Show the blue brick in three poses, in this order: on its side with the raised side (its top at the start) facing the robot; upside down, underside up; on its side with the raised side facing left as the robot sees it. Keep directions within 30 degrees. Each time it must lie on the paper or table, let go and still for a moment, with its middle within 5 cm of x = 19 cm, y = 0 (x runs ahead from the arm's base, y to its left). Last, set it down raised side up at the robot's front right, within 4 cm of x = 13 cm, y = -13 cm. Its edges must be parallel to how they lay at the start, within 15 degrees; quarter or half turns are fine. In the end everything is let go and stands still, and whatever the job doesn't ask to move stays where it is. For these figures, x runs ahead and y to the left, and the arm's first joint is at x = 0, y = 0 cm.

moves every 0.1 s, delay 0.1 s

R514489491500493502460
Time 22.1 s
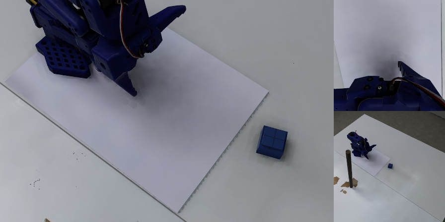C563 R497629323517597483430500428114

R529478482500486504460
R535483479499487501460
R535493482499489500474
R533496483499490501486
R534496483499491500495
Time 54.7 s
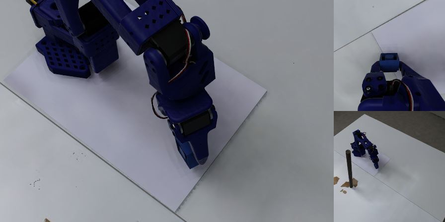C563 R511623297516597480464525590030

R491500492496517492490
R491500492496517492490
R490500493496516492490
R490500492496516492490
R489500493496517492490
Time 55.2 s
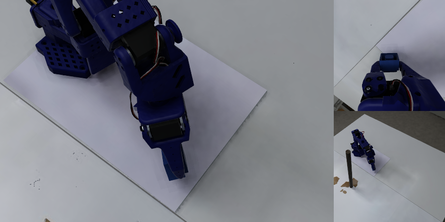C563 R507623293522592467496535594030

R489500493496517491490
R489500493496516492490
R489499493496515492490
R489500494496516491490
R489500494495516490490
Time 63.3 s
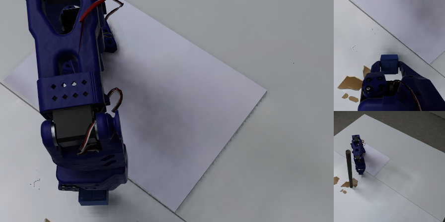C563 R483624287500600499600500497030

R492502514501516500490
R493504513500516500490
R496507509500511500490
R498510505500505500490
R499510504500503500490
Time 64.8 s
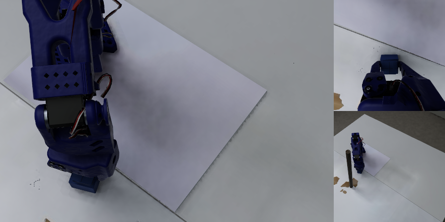C563 R480631293499600499596500473030

hold
R504501500501499500527
R508500498500496500527
R506488498500496500520
R504476499500497500505
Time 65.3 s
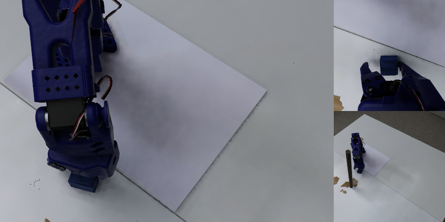C563 R480630294499600502596501472055

R504469498
R504468498
R504481498
R504494499
R504499500
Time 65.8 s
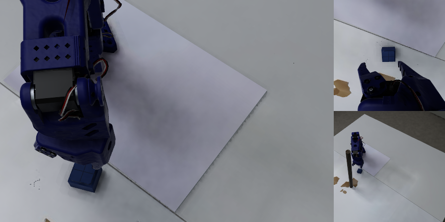C563 R480620293499600501596501472055

R504498500
R503498500
R503499500
R504498500
R504498500
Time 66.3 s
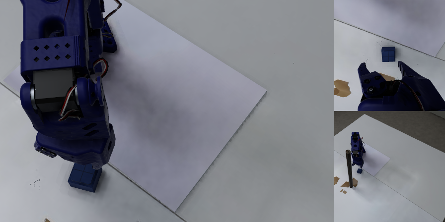C563 R480620293499600501596501472055

R504499500
R504499500
R504498500
R504498500
R503499500
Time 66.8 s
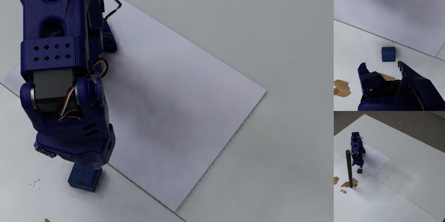C563 R480620293499600501596501472055

R504498500
R504498500
R504499500
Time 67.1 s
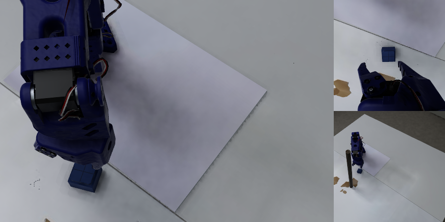C563 R480620293499600501596501472055

R504498500
R504498500
R504499500
R504499500
R504498500
R504498500
R504499501
done
